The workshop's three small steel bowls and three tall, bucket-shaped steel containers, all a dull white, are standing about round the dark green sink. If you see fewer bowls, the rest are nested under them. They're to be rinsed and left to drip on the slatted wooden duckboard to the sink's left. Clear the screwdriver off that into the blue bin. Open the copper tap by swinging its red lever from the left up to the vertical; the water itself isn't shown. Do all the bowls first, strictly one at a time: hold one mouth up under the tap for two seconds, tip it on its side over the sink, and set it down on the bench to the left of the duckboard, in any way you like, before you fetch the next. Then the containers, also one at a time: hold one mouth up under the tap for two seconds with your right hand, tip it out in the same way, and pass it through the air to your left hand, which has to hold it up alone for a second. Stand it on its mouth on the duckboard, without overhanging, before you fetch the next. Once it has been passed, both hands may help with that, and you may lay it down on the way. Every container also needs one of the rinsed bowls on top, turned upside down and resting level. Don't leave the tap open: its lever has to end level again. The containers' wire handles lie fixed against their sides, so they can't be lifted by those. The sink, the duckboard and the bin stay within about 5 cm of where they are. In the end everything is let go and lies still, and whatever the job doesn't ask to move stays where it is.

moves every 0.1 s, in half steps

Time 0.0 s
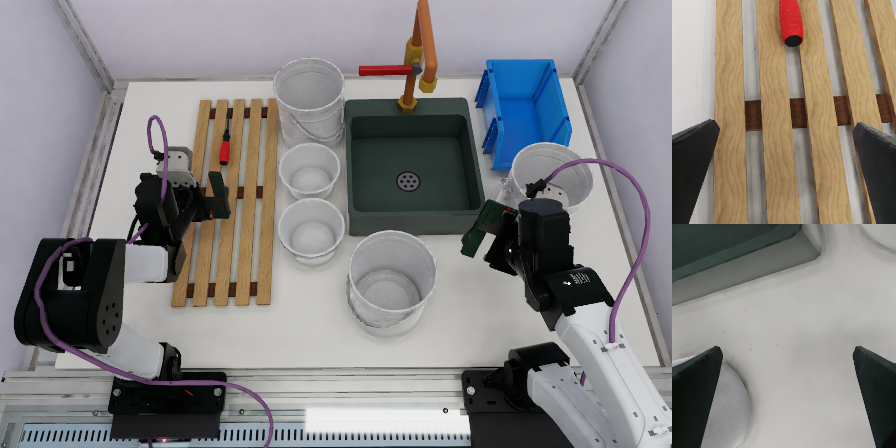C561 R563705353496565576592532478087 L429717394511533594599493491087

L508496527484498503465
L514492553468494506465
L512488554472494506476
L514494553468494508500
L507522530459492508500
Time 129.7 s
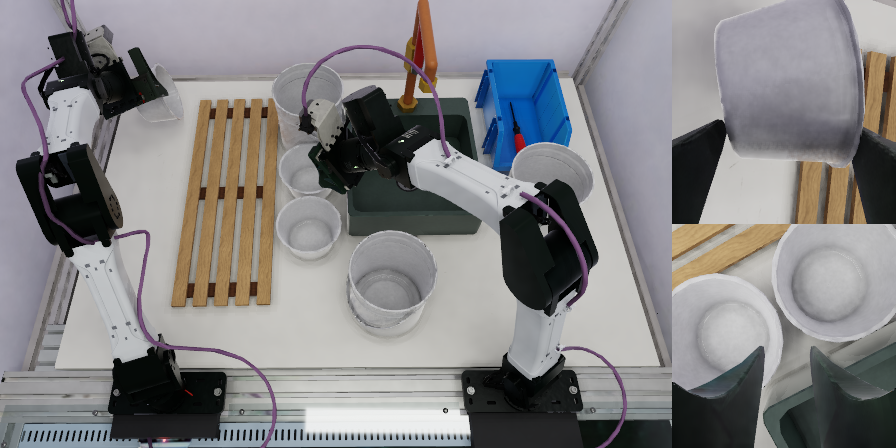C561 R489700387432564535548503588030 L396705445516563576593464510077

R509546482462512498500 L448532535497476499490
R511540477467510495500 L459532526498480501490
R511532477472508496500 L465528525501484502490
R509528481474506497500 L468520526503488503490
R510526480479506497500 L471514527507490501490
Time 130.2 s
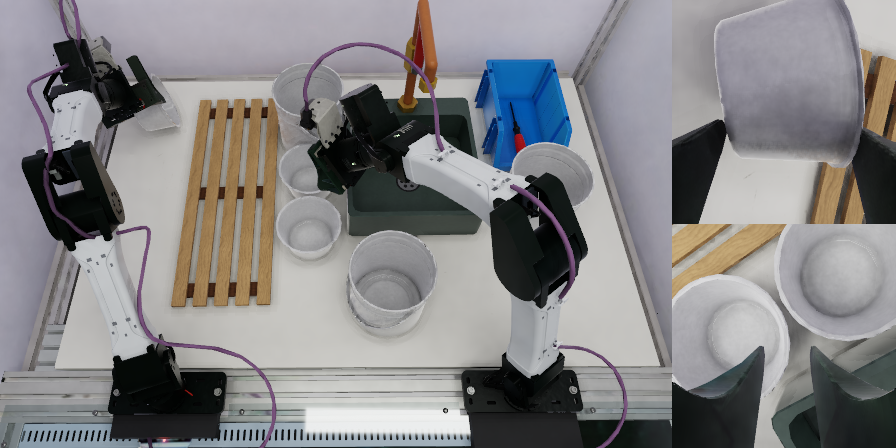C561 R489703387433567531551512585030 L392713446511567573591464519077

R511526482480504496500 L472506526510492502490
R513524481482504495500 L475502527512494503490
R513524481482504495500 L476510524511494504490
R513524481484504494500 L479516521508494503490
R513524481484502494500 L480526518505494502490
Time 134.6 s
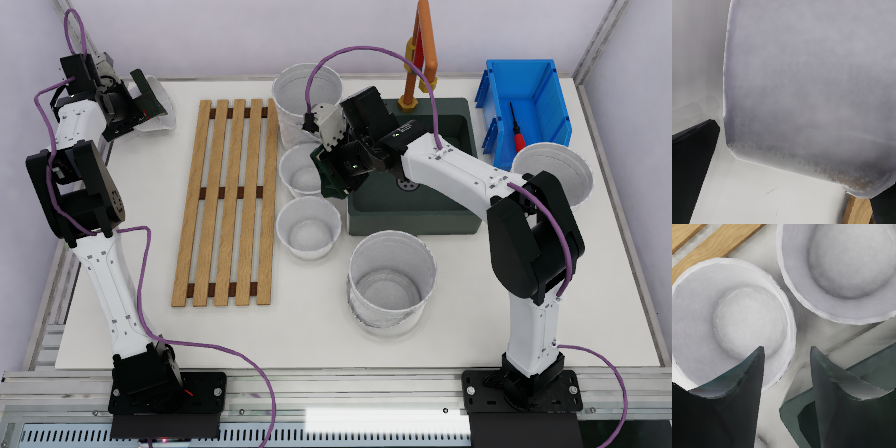C561 R490706385435571527554517582030 L389724446508571570591466524086

L500444529521500502500
L500444529521500502500
L498448525520500500500
L498452519515500500500
L501452506513500499500
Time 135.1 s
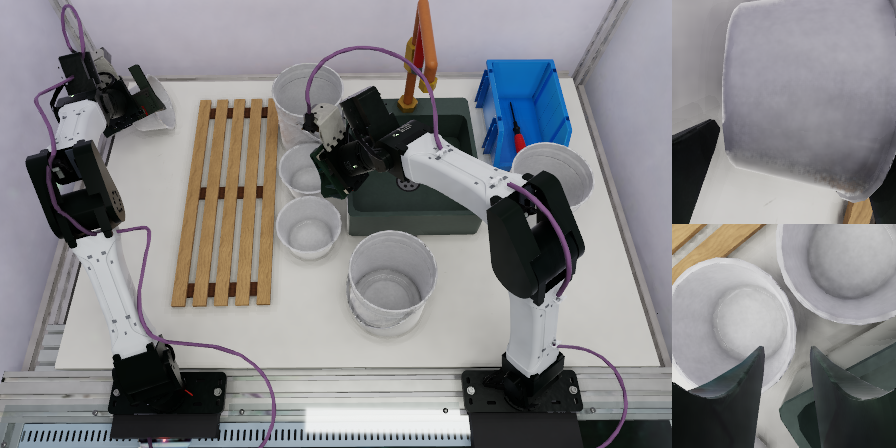C561 R490706385435571527554517582030 L389722448507567574591465523086

L506452495508502498500
L508442474506502499500
R500502500 L509440454
R493516499 L510444440
R487528500 L508446441
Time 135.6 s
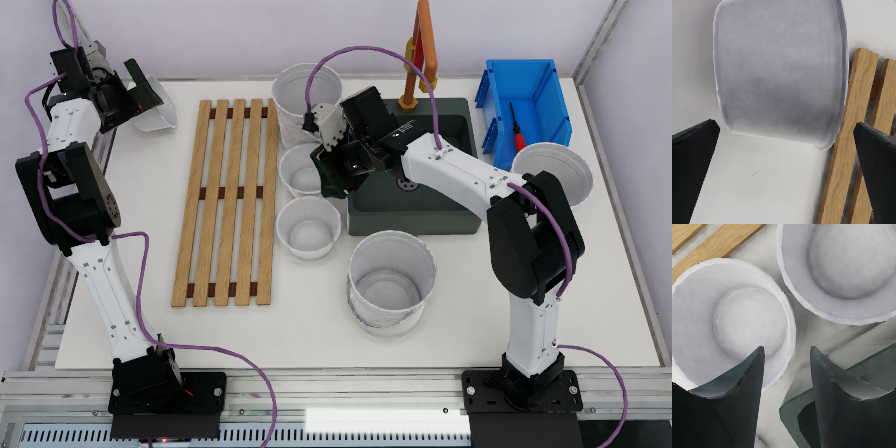C561 R490706385435571528554517582030 L391712443508564576591464521086

R487530500 L501462460
R484542499 L497484470
R480552496 L495502480
R480560494 L496516478495498498500
R481560493495500498500 L495514480495498498500
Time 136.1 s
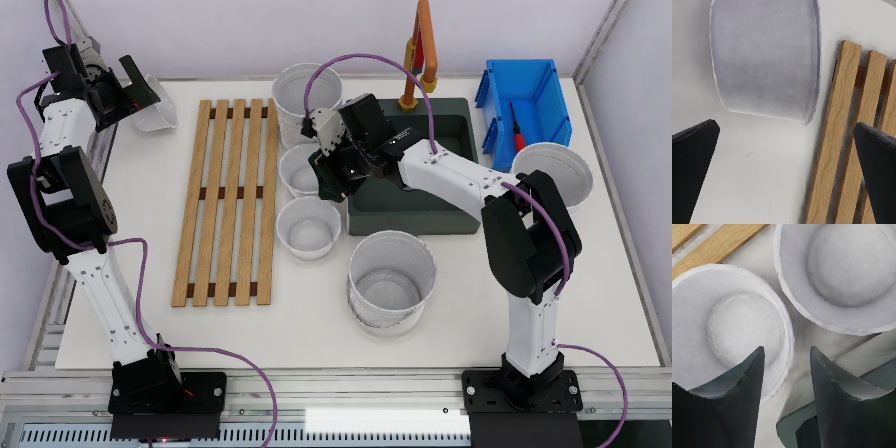C561 R489710385435570529554516583030 L392707440508563577591464520086

R484554494 L494508483
R488546497 L492498488
R488544497 L493498490
R489546496 L493498490
R490548493495500498500 L493500490
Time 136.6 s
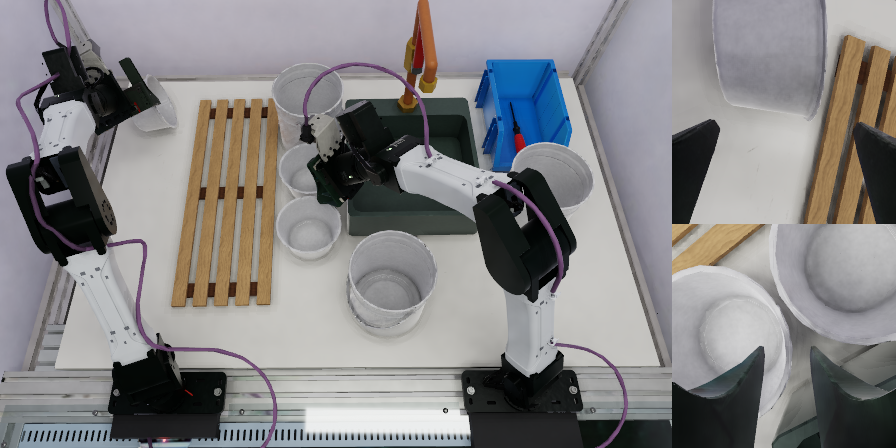C561 R488714386434569529554516583030 L391707439508563577591464521086

R492548493493500499500 L497502493
R492540493495500498500 L499504494
R491534491495500498500 L501506497
R492530493495500498500 L503506497
R491528491492500497500 L504504498
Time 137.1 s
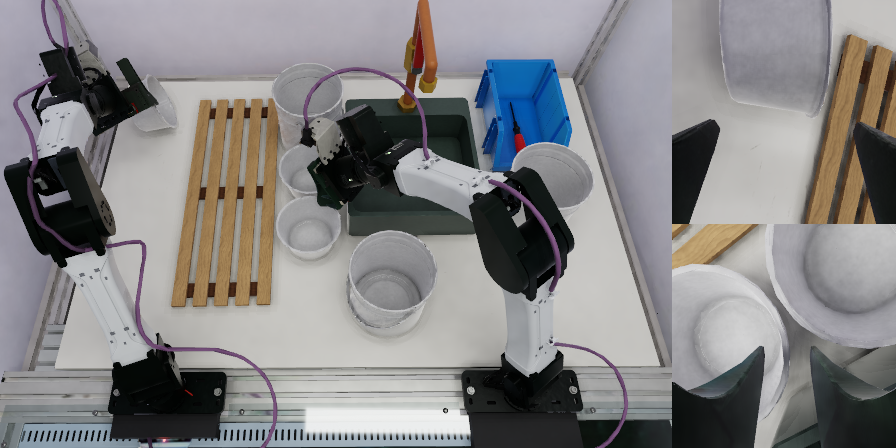C561 R488715386434569530554516583030 L390707438507563577591464521086

R491528491492500497500 L502504499
R493528490492500497500
R494524492495500498500
R496512495
R497504499
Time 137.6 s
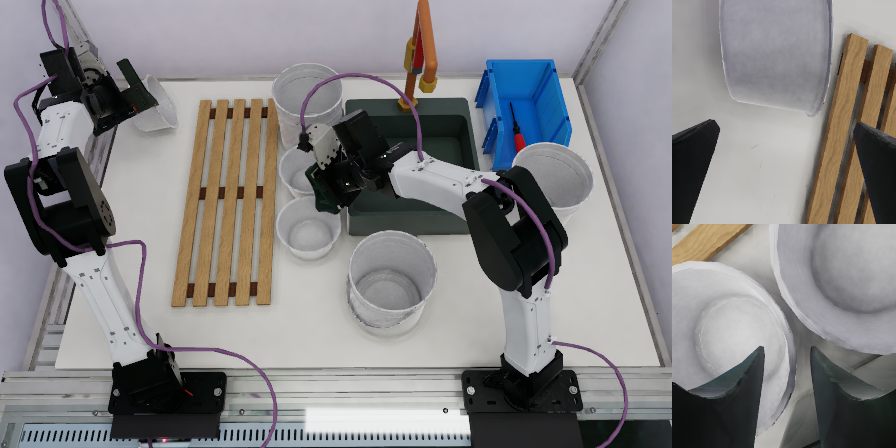C561 R487719385435571527554518582030 L391707438507564577591464521086

hold
hold
hold
hold
hold
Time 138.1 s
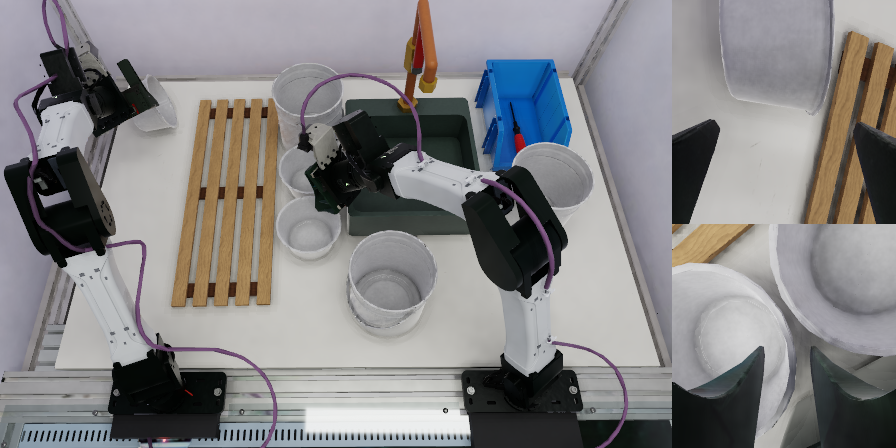C561 R487719385435570528554518582030 L391708438508564576591464521086

R502502499499500498470
R502502499499500498470
R502500499499500498481
R502500499499498498495
R502500499499498498495
R502500499499498498495
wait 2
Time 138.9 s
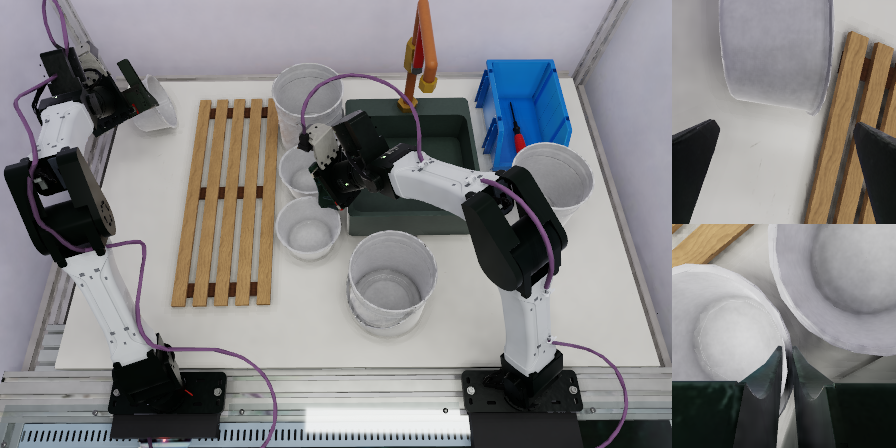C561 R487719385435571528554518582005 L391707438508564576591464521086

hold
hold
hold
hold
R502486499
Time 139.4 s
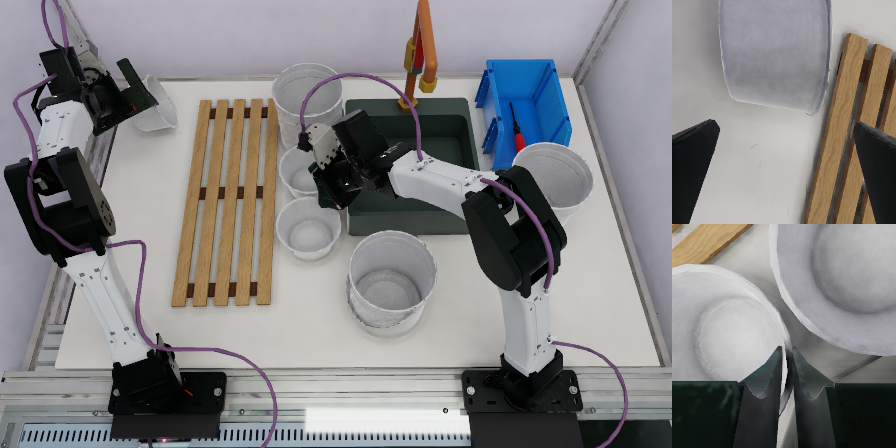C561 R487719385435571527554518582005 L391707438507564577591464521086

R502474499
R500444500
R499414503
R494414507505502506495
R492426510509502509495
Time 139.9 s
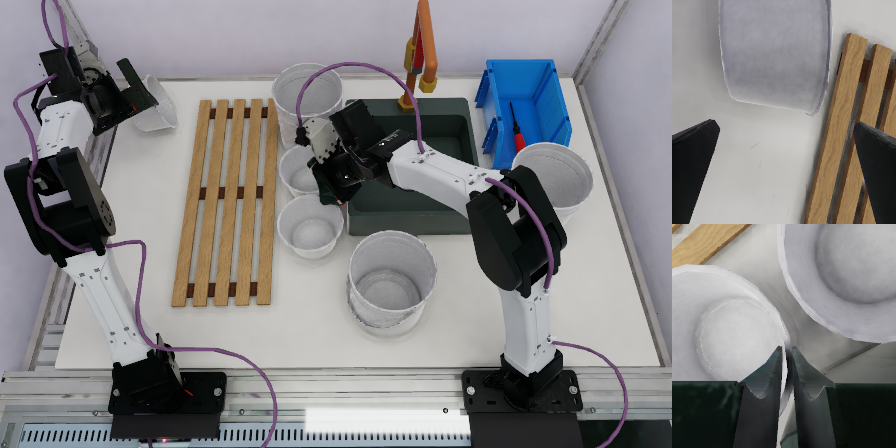C561 R488715384438574524554519582005 L391707438507564577591464521086

R494444507509502509495
R494448507509502509495
R492444510510504511495
R491442513512504512495
R489444514512504512495
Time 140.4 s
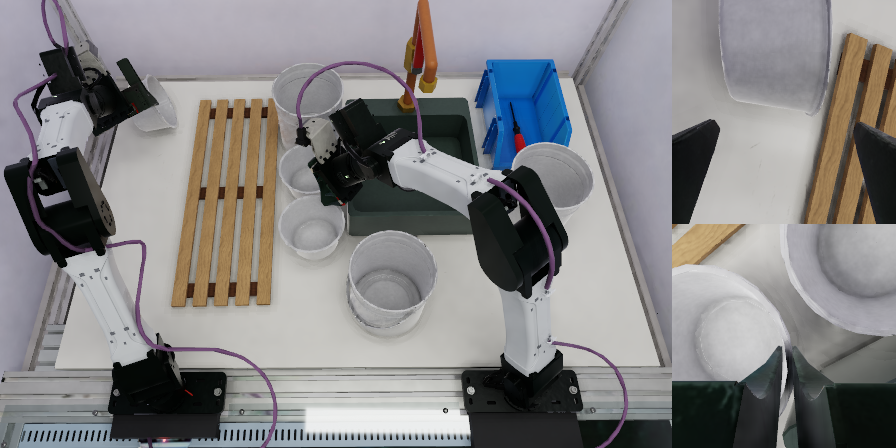C561 R488713383438575523554519582005 L391707438507564577591464521086

R489450514510502511495
R490466511507502510495
R491488509503502505495
R497504503
R500508500
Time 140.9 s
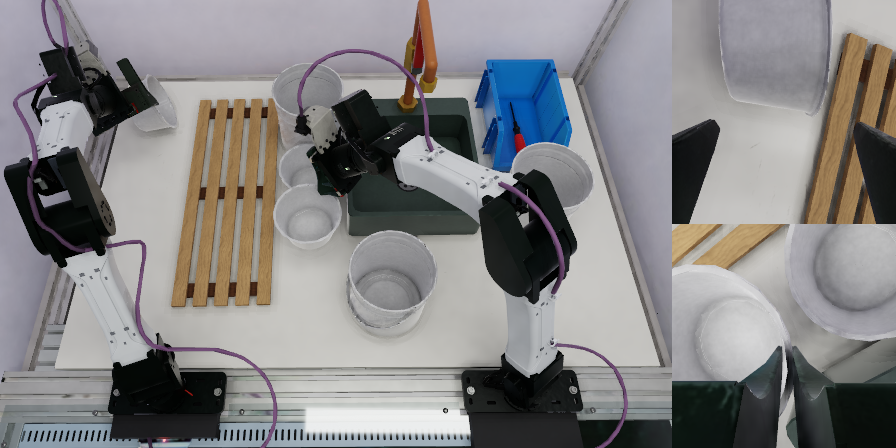C561 R487707385435571528554517583005 L391707438507564577591464521086

R500510500
R500510500
R500510500
R501510497
R501510497
R501510497
R501510497
R499510498
R512466492499510503495
R523424487499522507495
R542386485501532511495
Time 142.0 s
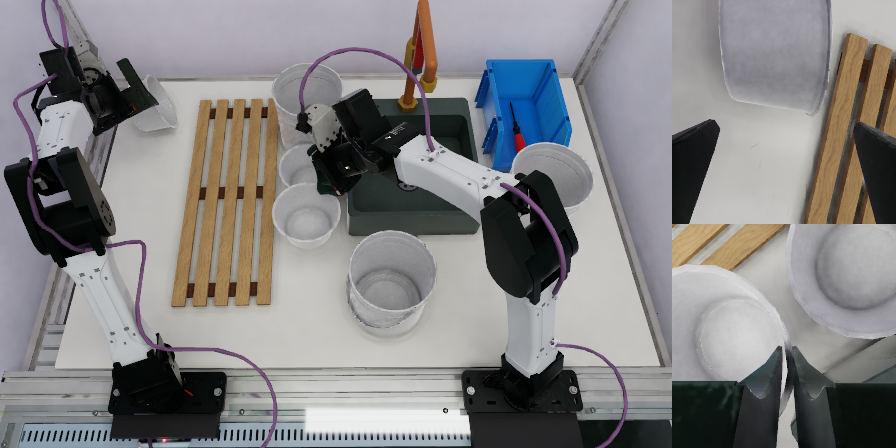C561 R487704384435570529556519580005 L391707438507564577591464521086

R560354481504540514495
R583354479506546513495
R604378483504548509495
R614428485499546503495
R616466488495542498495
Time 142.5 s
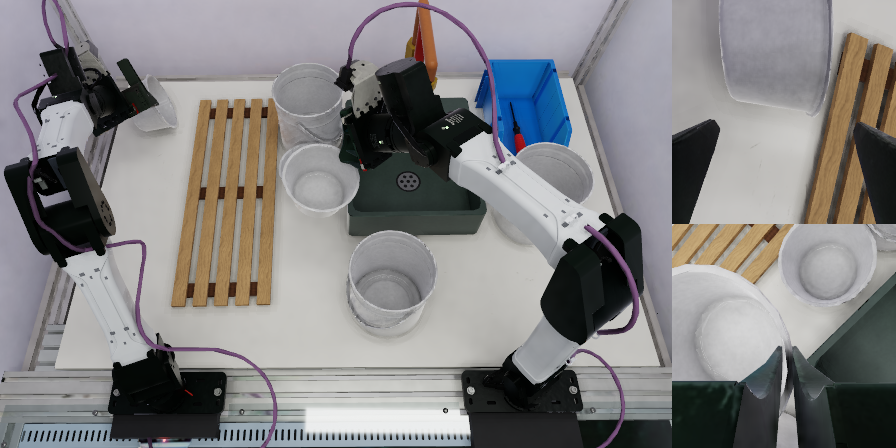C561 R500676383436558549571521567005 L391707438508564577591464521086

R607488488493538494495
R606500491493534494495
R607498493497532497495
R609498494499530498495
R609502498499528498495
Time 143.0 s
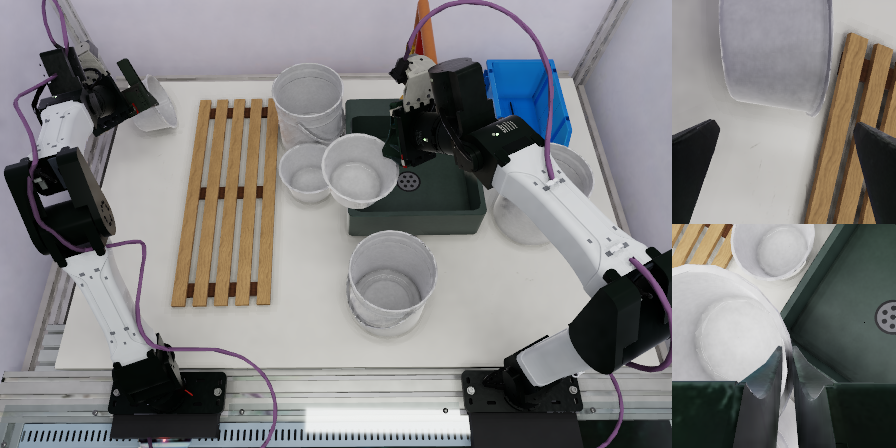C561 R518672383445558560582523553005 L391707438508564577591464521086

R606508501497524499495
R600514502497522499495
R595528509493518499495
R587534513492512497495
R581534518492510497495
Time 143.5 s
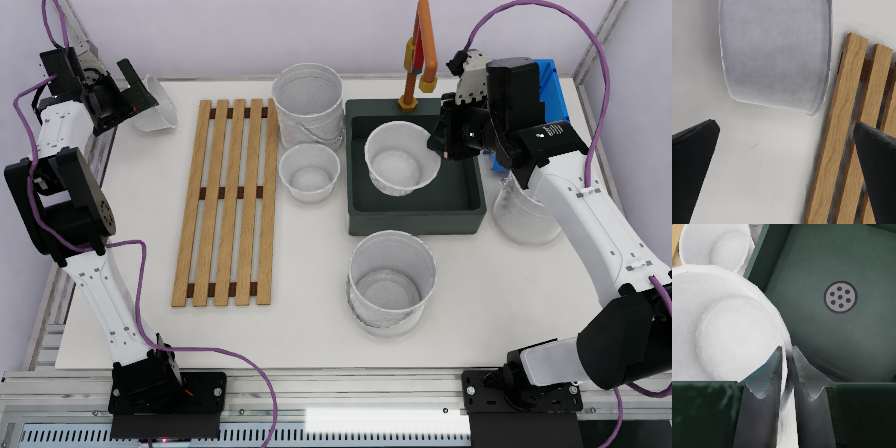C561 R538673387454557568589525539005 L391707438508564577591464521086

R570546527489504496495
R560562539486502493495
R547570544484498494495
R535564557485496491495
R524544566491492491495
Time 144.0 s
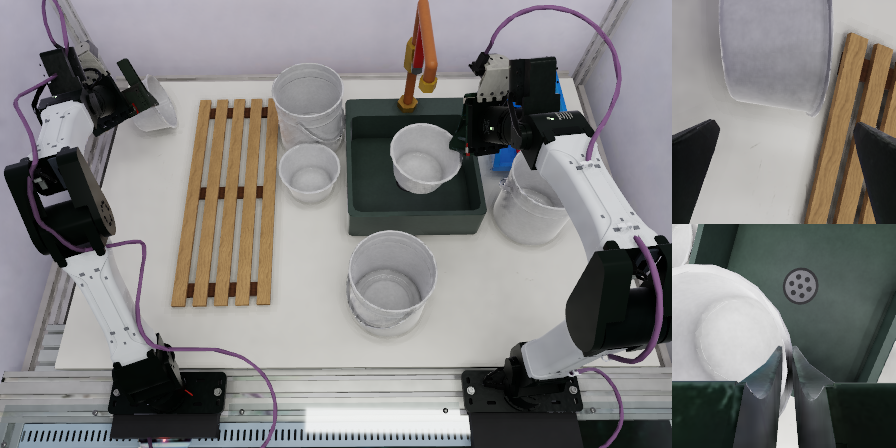C561 R549684395459565564591527532005 L391707438508564577591464521086

R513526571496490491495
R509518549497492493495
R505522535495492494495
R504520527493492494495
R501518530495492494495
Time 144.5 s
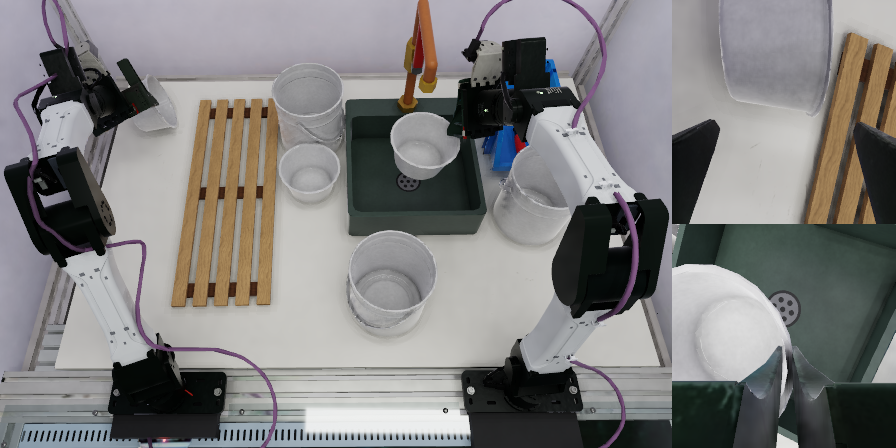C561 R549689406458567561590525534005 L391707438508564577591464521086

R501520526493492494495
R501520517493494494495
R501516513493494494495
R502512510495494494495
R501512511495494494495
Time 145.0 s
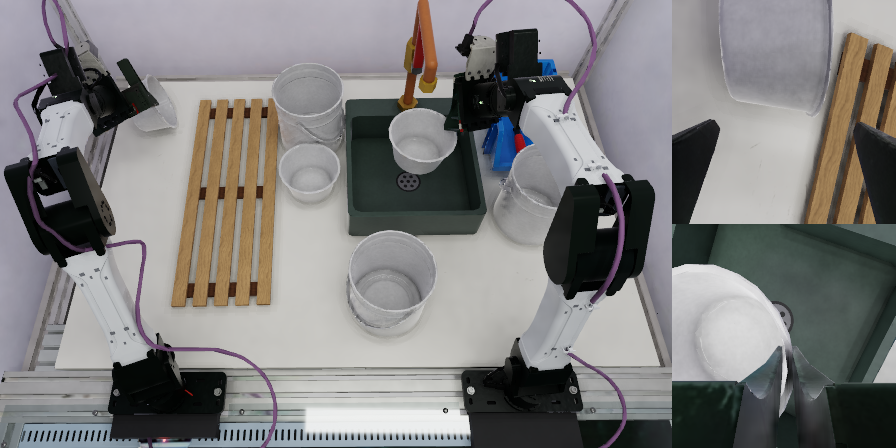C561 R549691411458569558590524536005 L391707438508564577591464521086

R500514509495496494495
R502514508493496494495
R503512503496496495495
R506508499496498495495
R505506496496498495495
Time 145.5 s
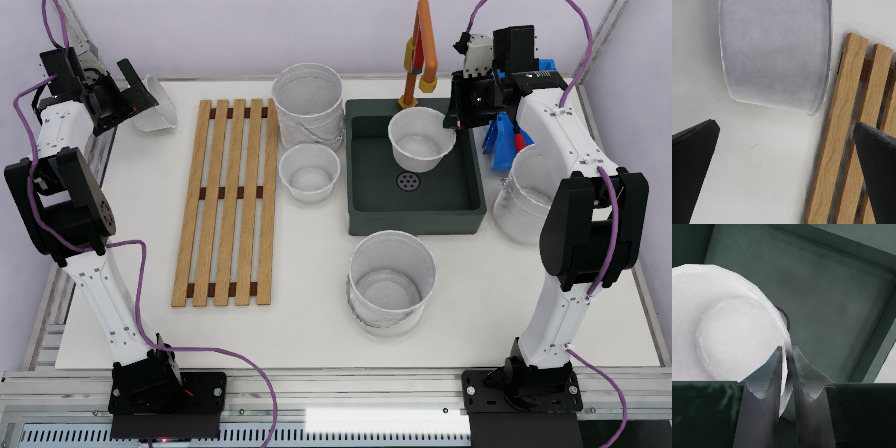C561 R549693413458570557590524536005 L391707438508564577591464521086

R505504496
R505504496
R505504496
R503506497
R503506497
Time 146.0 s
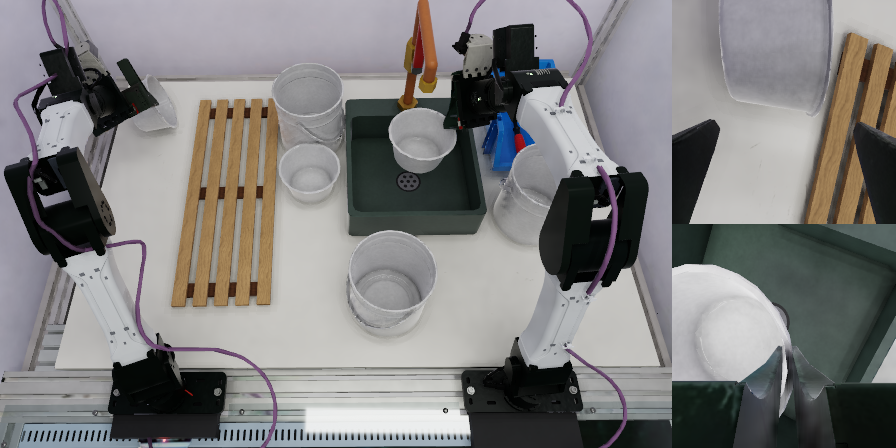C561 R549693412458572556590524537005 L391707438508564577591464521086

R504504498
hold
hold
hold
hold
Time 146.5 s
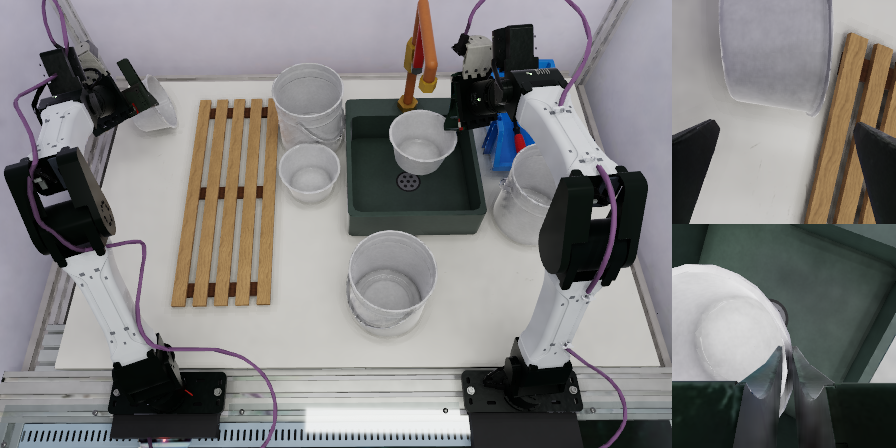C561 R549693412459572555590523537005 L391707438508564577591464521086

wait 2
L513490490503508501500
L526482479504514500500
L536476468507522501500
L542466458510526502500
L546448457513528505500
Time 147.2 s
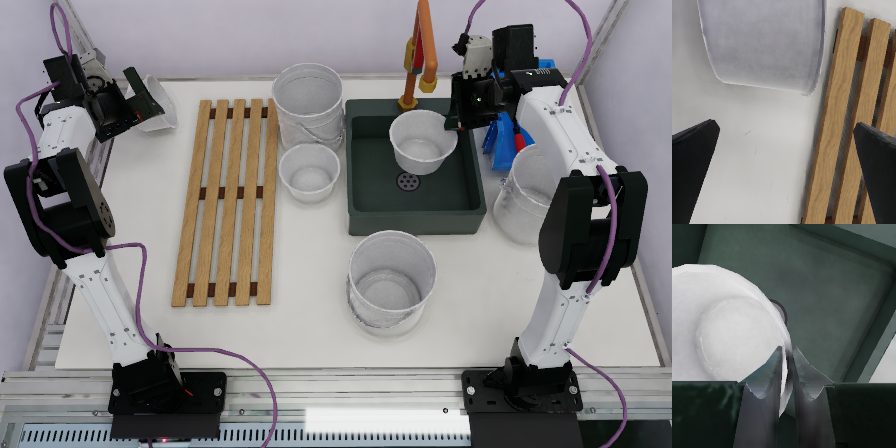C561 R550693412459572555590523536005 L394710435513565575591462517086

L546430461520528504500
L545426464520528506500
L548436460520530504500
L550446459518530505500
L552452456515532504500
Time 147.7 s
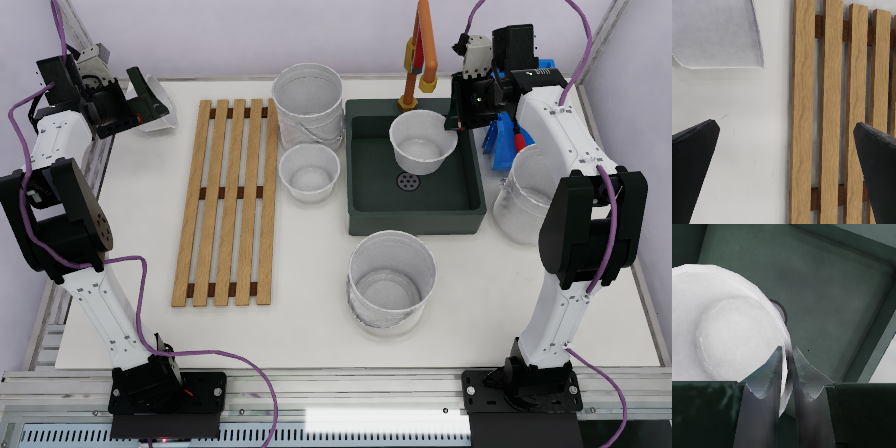C561 R550693412459572555590523536005 L401701429524559577593462500086

L554452455515532504500
L554450455515532504500
L555452452515530504500
L554454451514530502500
L555458448512530503500
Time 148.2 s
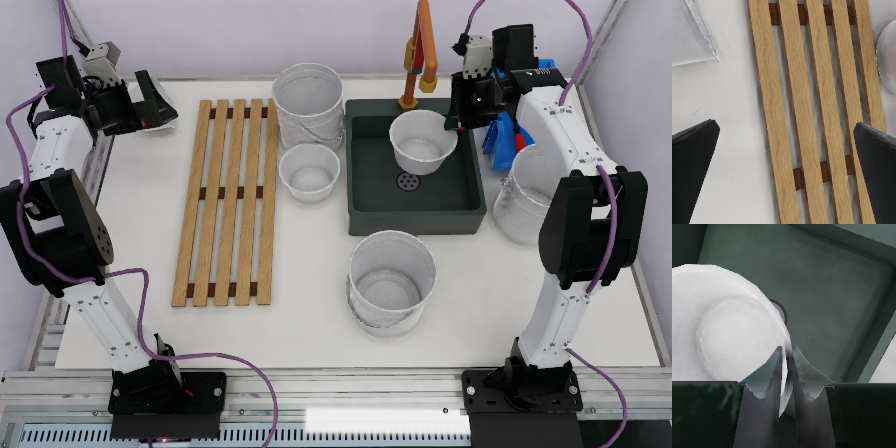C561 R550693412459572555590523536005 L408695423535553577592464483086

L553458449512532503500
L555460448510532502500
L555464444510532502500
R505494496504498500495 L556468441507532501500
R510488489508496498495 L557470438507530501500
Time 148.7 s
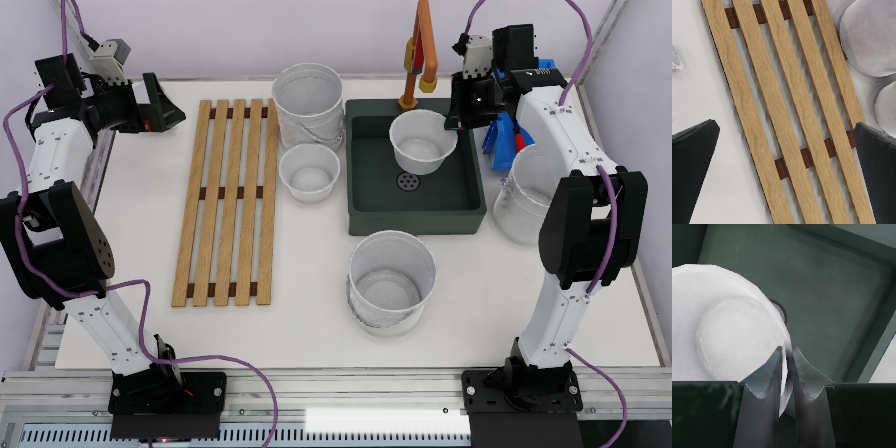C561 R550693412459572556590523537005 L415688418546548574588467466086

R525472469519492493495 L557470438507530501500
R538460449528488489495 L557472438507530501500
R547444434539484484495 L557470438507532501500
R543430440549478482495 L556472439506532499500
R527438454552474478495 L555474437506532499500
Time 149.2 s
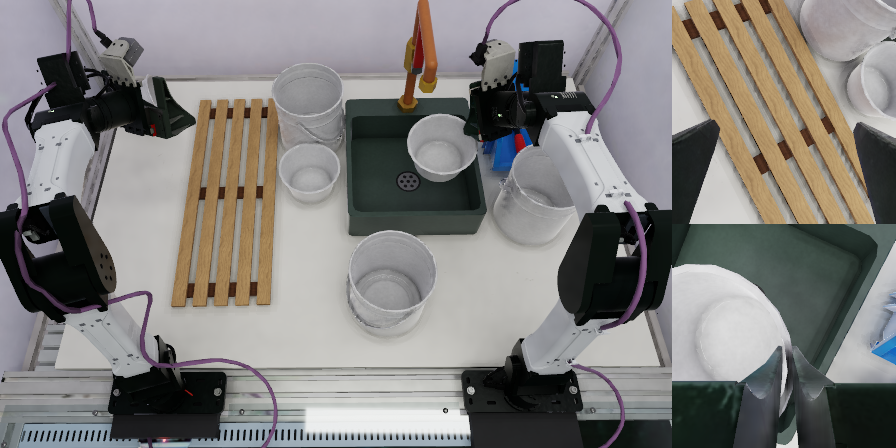C561 R557685404461565566589508545005 L423682412557545569582471452086

R515454465550470475495 L554474435506532499500
R502474475546470470495 L556474435506532499500
R496484482542472467495 L555474433506530499500
R490486487543474465495 L555474433506530499500
R485484491545474464495 L555476433506530499500
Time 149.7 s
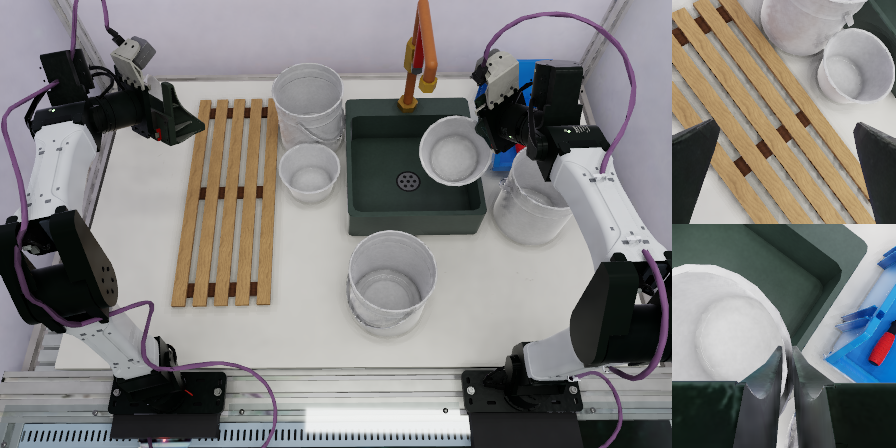C561 R559680399461553575580480556005 L431676406566541563574475438086

R478484495546476461495 L553476434504532498500
R475484498546476461495 L553478434504532498500
R476486500547480458495 L554476435504532498500
R478486499547480458495 L552468436508530498500
R478486499547482458495 L552458436511530499500
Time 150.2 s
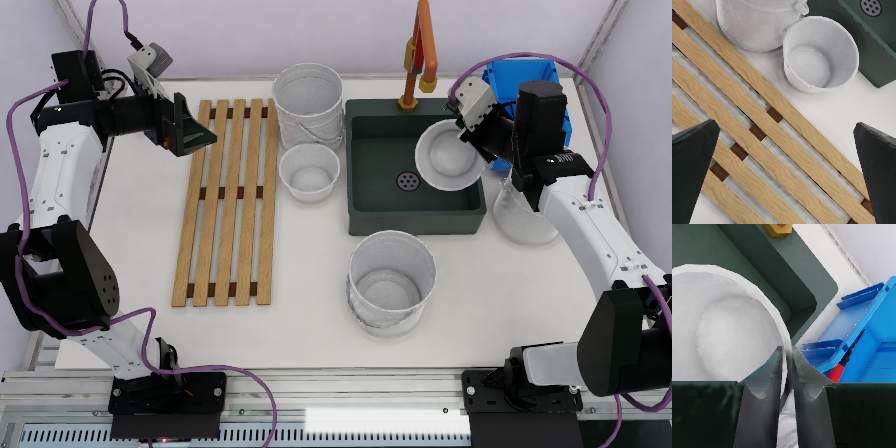C561 R554678398459543581564450559005 L439674398575540553564477427086

R478482499549484458495 L550452437513530499500
R475480498549484458495 L551450439513532499500
R474480497551484457495 L549454440510532498500
R473478495551486459495 L548458438510532498500
R473478495551486459495 L549460435508530498500
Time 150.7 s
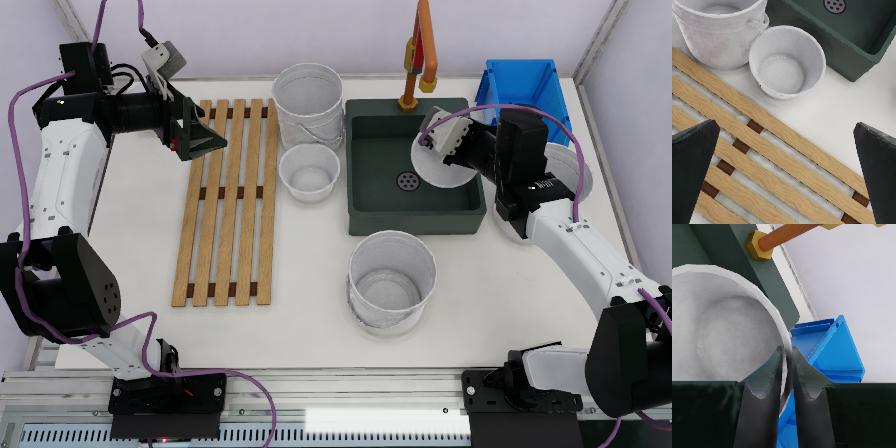C561 R548677397458532585542424549005 L446668392582538543552483416086

R468478493551486459495 L549460433508530498500
R464478493552486460495 L549456433510530498500
R458480491552486460495 L547456434509530496500
R460482490549488464495 L543460436507528497500
R468484493542490472495 L536466444505524496500
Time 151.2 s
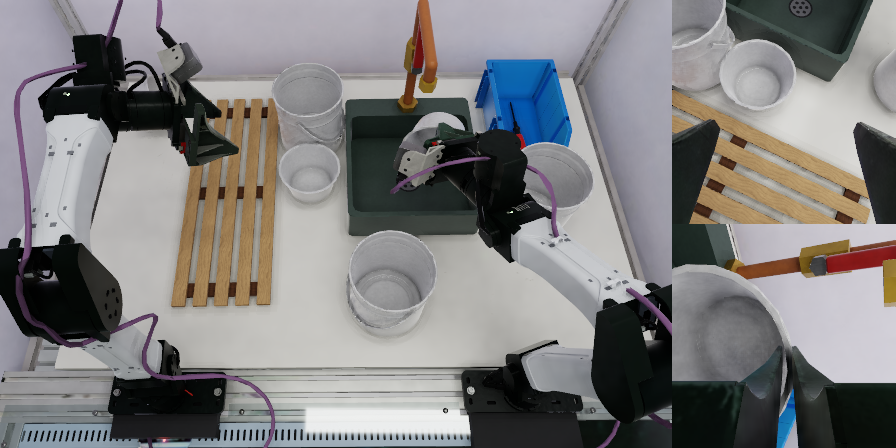C561 R540676395453520586517407531005 L454663386587536533539488409086

R473490495534494478495 L529472449503520497500
R479500497527496483495 L523476454503516497500
R479508497522496485495 L520480458500514496500
R480514496518496487495 L519480460500514496500
R484512494516498488495 L517478461502512495500
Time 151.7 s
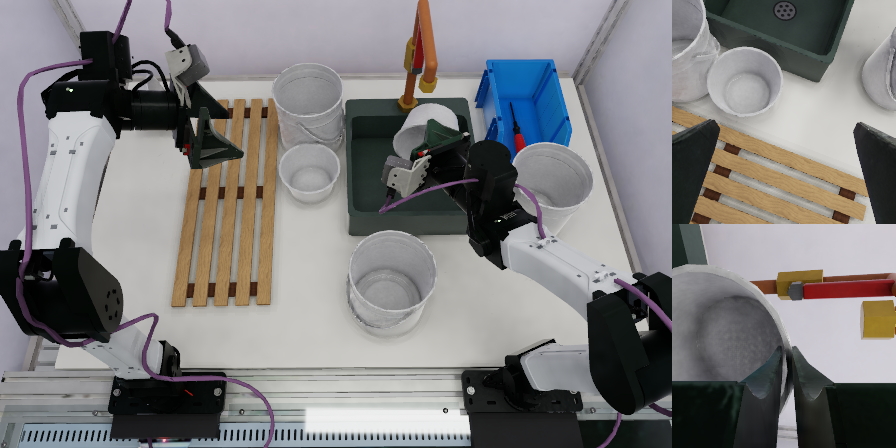C561 R535674396450512586508402518005 L457661383589536528533491406086

R483512492515498489495 L517478461502512495500
R482512491513498490495 L517480461500512496500
R488514492511498490495 L516480464500512496500
R493516494507500492495 L513480465500510496500
R499518494505502496495 L510482469499508494500
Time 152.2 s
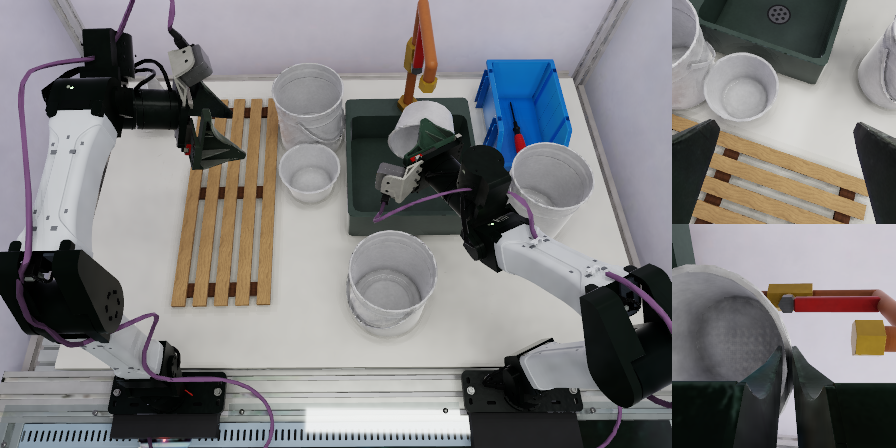C561 R532674396448509585503401512005 L458660382590536526530492405086

R499516494 L509488472497506495500
R500518491 L509488472497506495500
R498520492 L509488472497506495500
R499518494 L508488474497506495500
R501510497 L506492480
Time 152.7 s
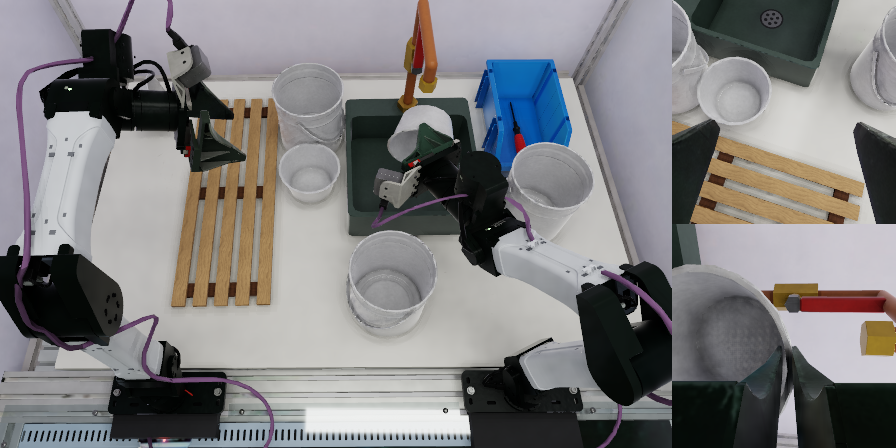C561 R532676395449509585502401512005 L459658380591535524529492405086

L503498488
R503496501 L502504495
L500508500
L499508503
L499508503
L499508503
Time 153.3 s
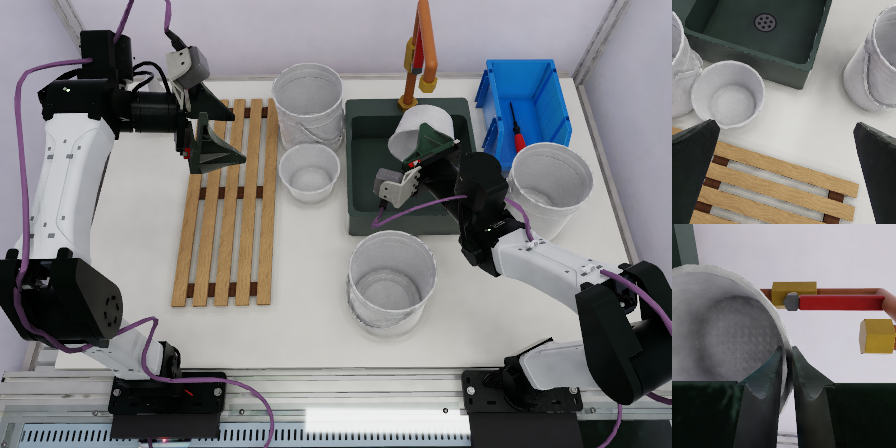C561 R532676395449508586502401511005 L459657378592533523527491404086

L499506503
L499504503
L499504503
L499504503
L499504503
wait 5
R472494491497488499495 L504504505
R442490480497476497495 L508506507503498501500
R422484474497468497495 L510506508
R402466470497460499495 L513504509503496501500
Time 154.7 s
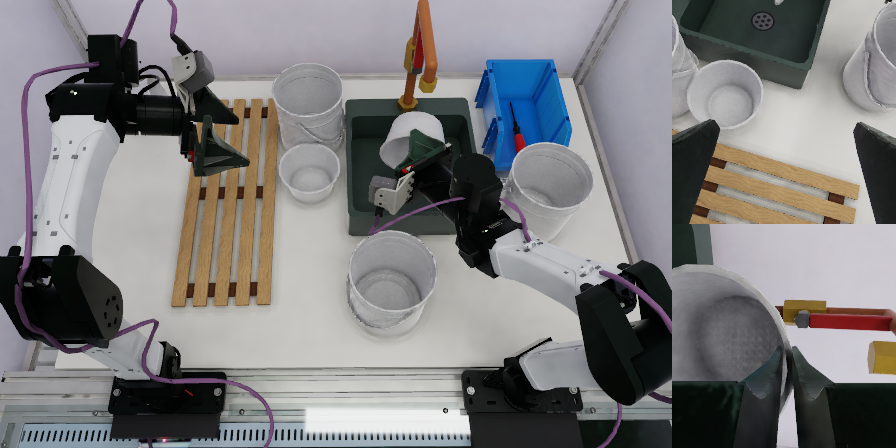C561 R527677392443512581499401515005 L461660378592533521526490404086

R399450472500458500495 L513498509505494502500
R404446474501458502495 L513496509505492502500
R405448471498458501495 L511494510505492502500
R404454469496456500495 L510490511506492504500
R405458471493458499495 L510490511506492504500
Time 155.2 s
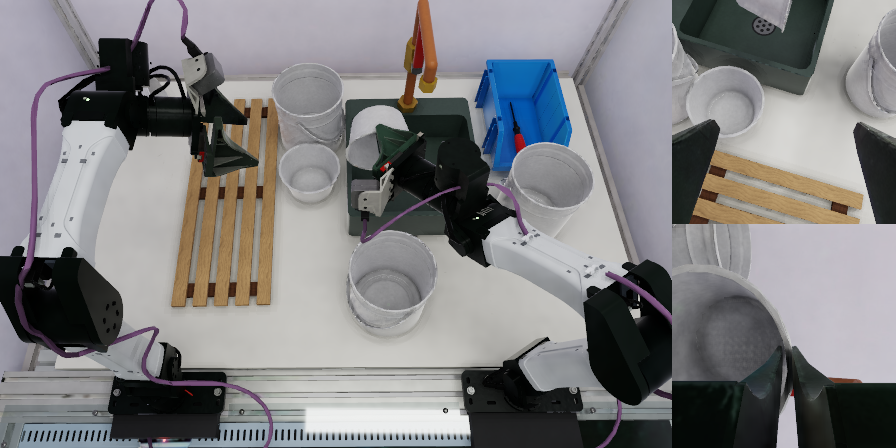C561 R511668388426511566497401514005 L464661379592533522526491404086

R404458469493458499495 L508494512503492503500
R403458467493458499495 L507494510502494504500
R408460468493458499495 L505492511502494504500
R430470473493466499495 L502492510502494504500
R442474474493472499495 L501492511501496502500
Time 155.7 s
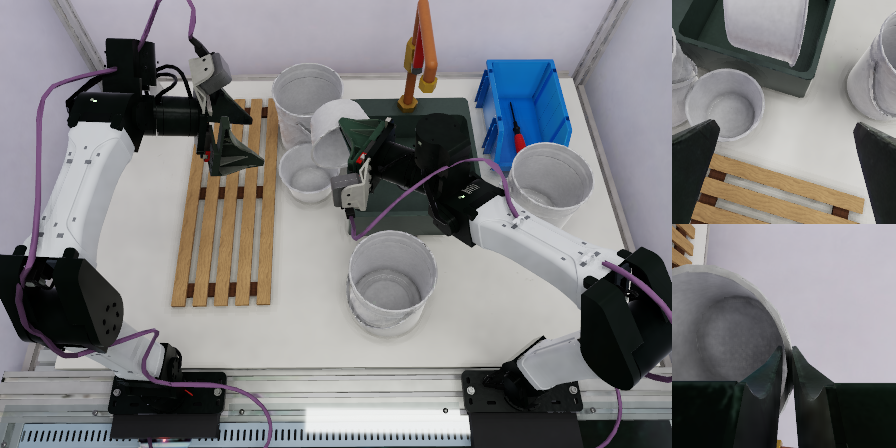C561 R497661385413512549495401516005 L466661380592533522526491404086

R449478475495474498495 L499492512
R447476476495476498495 L499490512
R451474479496478500495 L499492512
R458476480497480499495 L499492512
R465480481497484499495 L499492512501498502500
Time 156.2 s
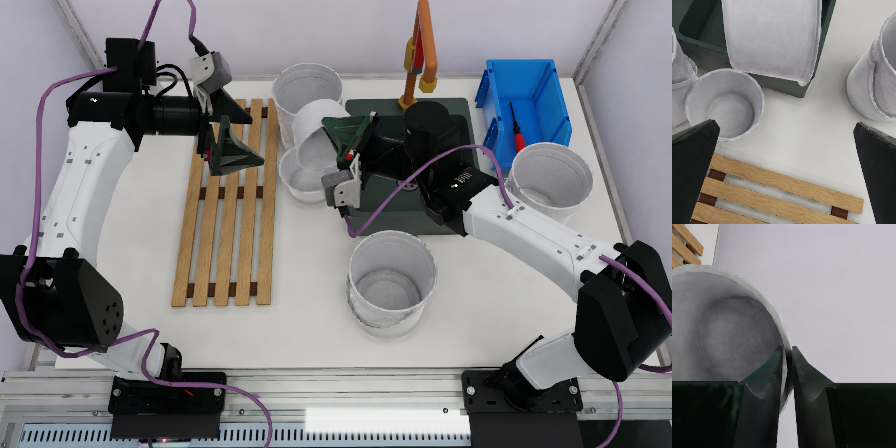C561 R490658382409514539493402517005 L466661380592533523527491404086

R468482484497484499495 L499492512
R470482483497486499495 L499496507
R469482486497486499495
R468480484498486501495 L500504496
R474484486498488501495 L500504496
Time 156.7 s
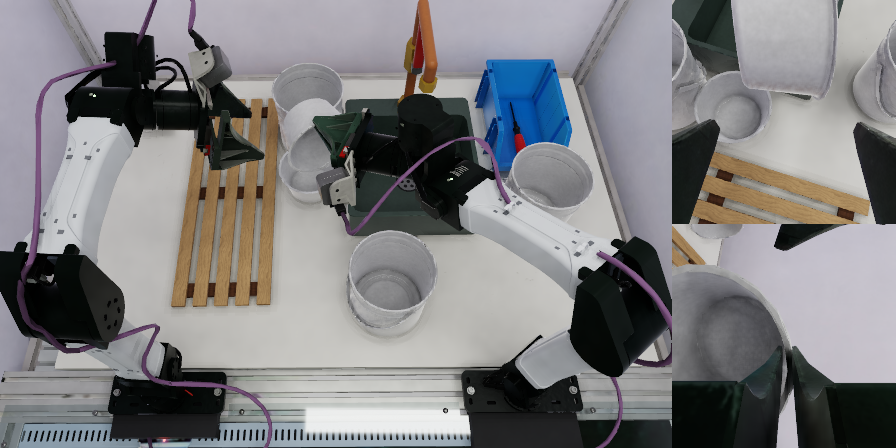C561 R487656381407514535491402518005 L465660382591534524528492404086

R479488488498490501495 L500502496
R484490490500492500495 L501502497
R485488491500494500495
R485488491500494500495
R485488491500494500495
